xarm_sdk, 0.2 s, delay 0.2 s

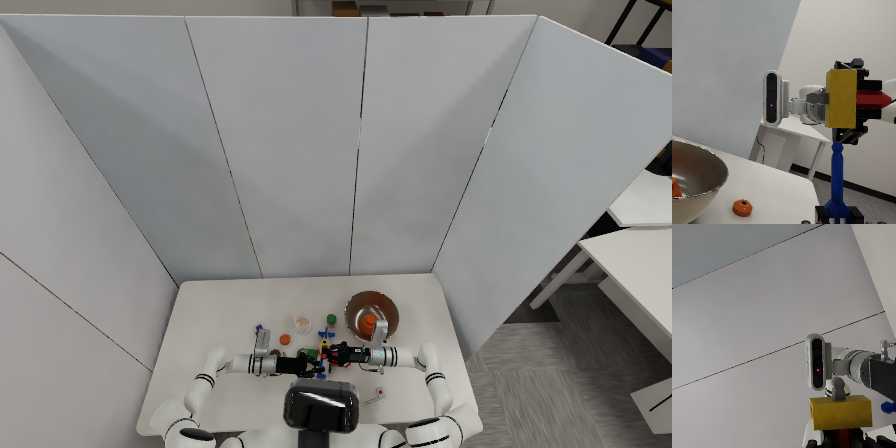R 276 -30 295, 4 99 13, -30 13 -95, 17. L 268 -4 197, -5 -99 -13, -95 1 31, 21. Camera -84 -34 1295, 66 -4 -75, -4 -100 1
right.set_servo_cartesian([275.6, -30.0, 295.3, -82.3, 17.5, 0.1])
right.set_gripper_position(237)
left.set_servo_cartesian([268.3, -3.8, 197.5, 112.8, -70.6, -24.3])
left.set_gripper_position(300)

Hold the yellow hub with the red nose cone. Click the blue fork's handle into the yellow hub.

right.set_servo_cartesian([275.6, -29.9, 295.7, -82.3, 17.5, 0.1])
right.set_gripper_position(0)
left.set_servo_cartesian([270.9, -3.6, 199.6, 113.6, -71.2, -24.5])
left.set_gripper_position(86)
